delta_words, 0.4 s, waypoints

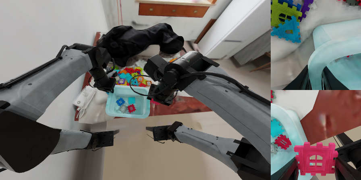R 121 382 122, 1 100 1, 95 -1 -32, 53. L -133 429 188, 13 98 -13, 97 -15 -17, 19. Camera 552, 3 91 42, 100 -4 0

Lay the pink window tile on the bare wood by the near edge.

R right 136 down 19 near 5 tipaway 1 cw 15 tipleft 1 close 4 L right 3 down 1 near 3 tipnear 1 ccw 1 tipright 1 close 2
